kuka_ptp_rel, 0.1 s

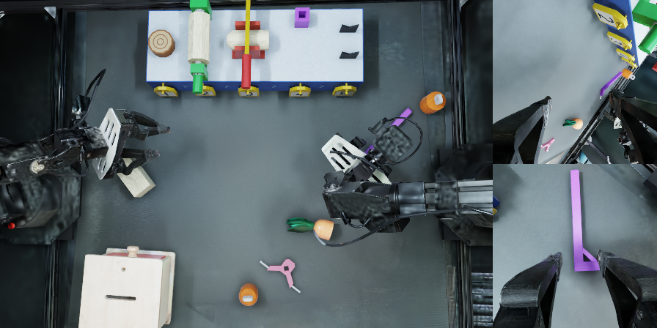R joints 1 10 33 -26 79 150, 85 -237 55, 45 -45 -77, -71 -71 0, 36. L joints 23 -27 65 -35 5 -75, 103 176 104, 23 -69 -69, 57 -48 67, 61. Camera -5 -37 868, 8 6 -99, 0 -100 -6

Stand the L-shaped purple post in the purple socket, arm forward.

R: GRIP(35.6)
L: PTP_REL {A1 2.26, A2 -0.09, A3 -1.40, A4 2.01, A5 8.29, A6 -0.34}
L: GRIP(61.4)
